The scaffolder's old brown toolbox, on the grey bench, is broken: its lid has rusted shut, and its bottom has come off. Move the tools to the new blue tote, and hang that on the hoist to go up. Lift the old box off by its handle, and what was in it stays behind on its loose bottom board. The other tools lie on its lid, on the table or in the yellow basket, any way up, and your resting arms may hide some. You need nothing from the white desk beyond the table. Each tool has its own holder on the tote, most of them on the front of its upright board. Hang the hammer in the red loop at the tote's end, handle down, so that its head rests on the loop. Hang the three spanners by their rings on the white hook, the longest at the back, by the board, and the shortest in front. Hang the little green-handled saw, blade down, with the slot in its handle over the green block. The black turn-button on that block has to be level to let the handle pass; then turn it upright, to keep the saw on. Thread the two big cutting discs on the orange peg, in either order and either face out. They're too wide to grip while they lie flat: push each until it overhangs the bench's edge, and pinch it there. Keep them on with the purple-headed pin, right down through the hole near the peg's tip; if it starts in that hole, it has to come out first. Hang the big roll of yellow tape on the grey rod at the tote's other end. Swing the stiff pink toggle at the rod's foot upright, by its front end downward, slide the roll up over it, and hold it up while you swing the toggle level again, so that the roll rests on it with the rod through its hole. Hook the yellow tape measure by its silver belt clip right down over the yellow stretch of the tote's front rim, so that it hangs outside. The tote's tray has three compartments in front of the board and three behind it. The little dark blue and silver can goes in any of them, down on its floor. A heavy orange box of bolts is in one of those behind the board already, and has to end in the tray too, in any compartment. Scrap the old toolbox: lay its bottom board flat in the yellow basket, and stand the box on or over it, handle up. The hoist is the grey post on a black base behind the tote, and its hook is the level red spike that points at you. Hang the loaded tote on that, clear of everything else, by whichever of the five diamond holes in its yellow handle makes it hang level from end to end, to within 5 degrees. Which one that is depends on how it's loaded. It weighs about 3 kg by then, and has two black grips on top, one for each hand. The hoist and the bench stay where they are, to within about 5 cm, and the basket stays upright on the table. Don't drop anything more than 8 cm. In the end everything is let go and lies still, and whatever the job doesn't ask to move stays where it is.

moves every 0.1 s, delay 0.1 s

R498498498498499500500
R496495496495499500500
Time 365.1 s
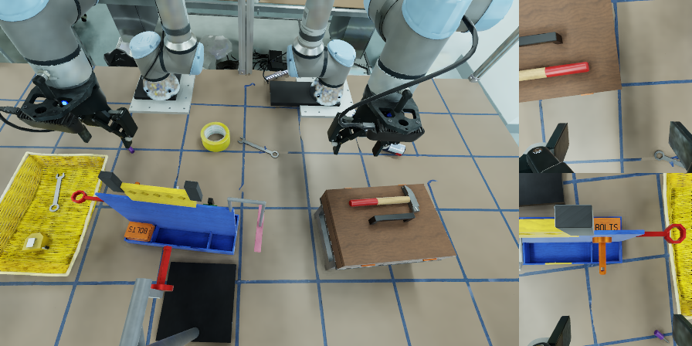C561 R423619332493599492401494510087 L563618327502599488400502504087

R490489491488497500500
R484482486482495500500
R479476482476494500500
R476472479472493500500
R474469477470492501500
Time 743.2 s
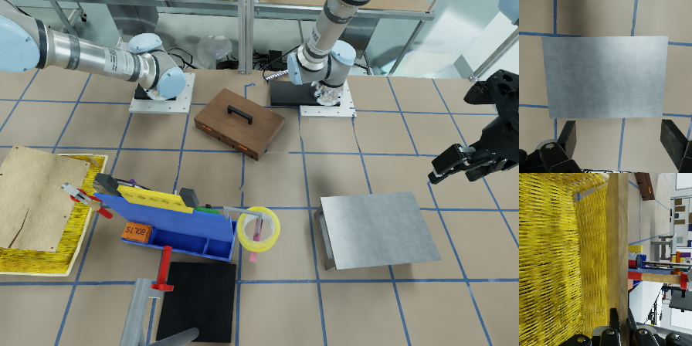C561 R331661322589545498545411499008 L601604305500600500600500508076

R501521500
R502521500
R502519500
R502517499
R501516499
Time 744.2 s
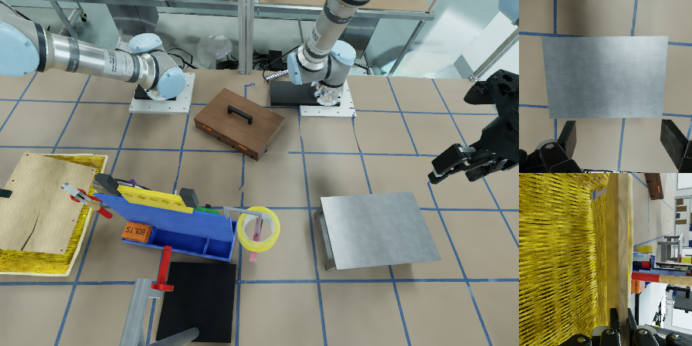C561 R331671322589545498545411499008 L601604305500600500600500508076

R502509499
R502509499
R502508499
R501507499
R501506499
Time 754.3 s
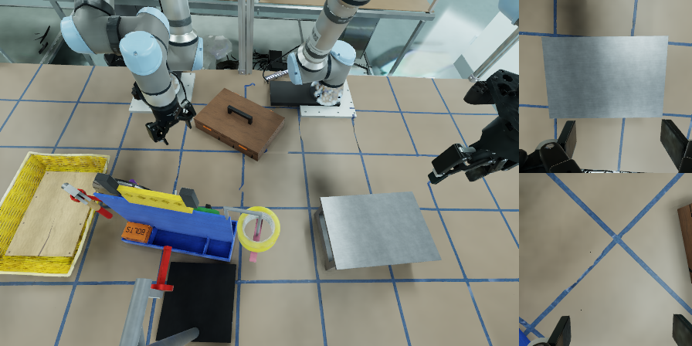C561 R449661373500600506570496572087 L601604305500600500600500508076

R596522579497488500500
R575517566498490500500
R575519578497489500500
R570519585497489499500
R566519591497489499500
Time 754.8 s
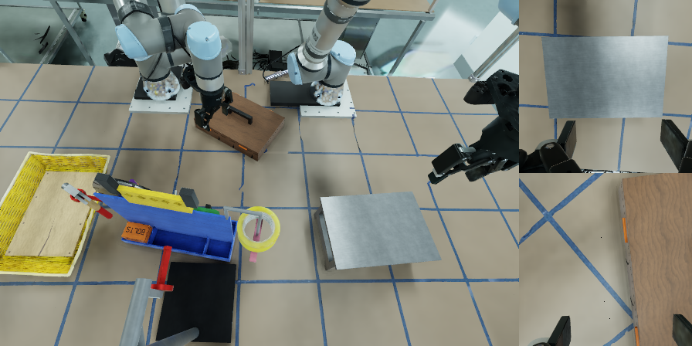C561 R476667393499600503561498579087 L601604305500600500600500508076

R556517587498490499500
R541513571498492499500
R526509548499495500500
R514505529
R507503515
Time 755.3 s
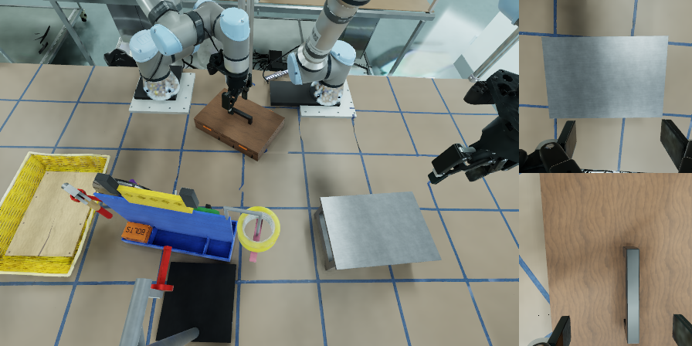C561 R492672415500600500553500585087 L601604305500600500600500508076

R503502507
R502501503
hold
hold
hold
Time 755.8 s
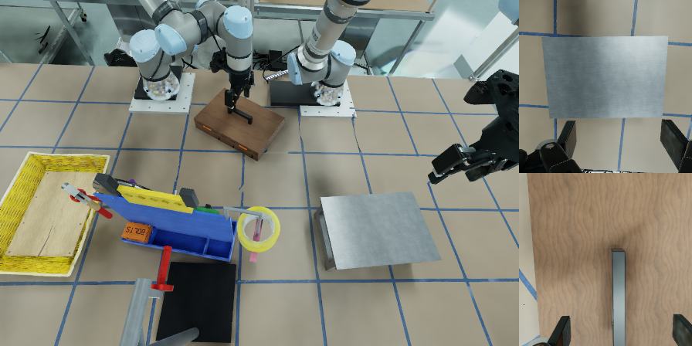C561 R493672418500600500553500585087 L601604305500600500600500508076

hold
R500503500500500500463
R500505500500500499463
R501510500500500499463
R500513500
R500515500500500500475
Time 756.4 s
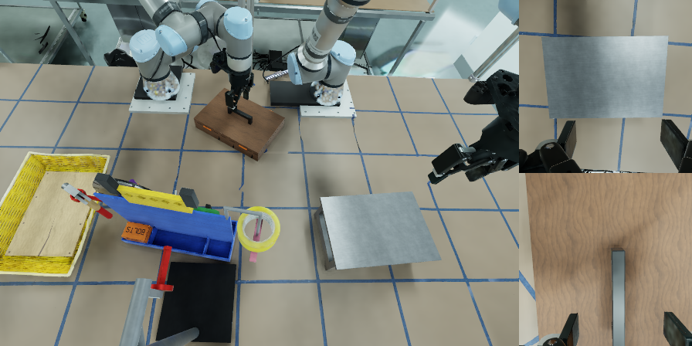C561 R493673418500600500553500585068 L601604305500600500600500508076

R500515500500501500489
R500515500
R500514500
R500513500
R500512500
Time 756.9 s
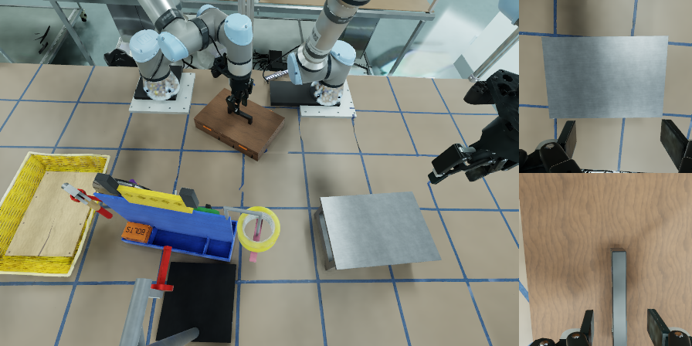C561 R493677418500600500553500585051 L601604305500600500600500508076

R500510500
R500509500
R500508500
R500507500
R500507501
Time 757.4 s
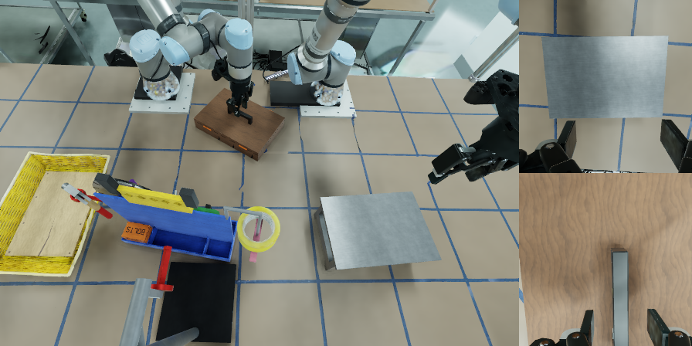C561 R494680418500600500553500585051 L601604305500600500600500508076

R499507501
R499506501
R499506501
R499505500
R499504500
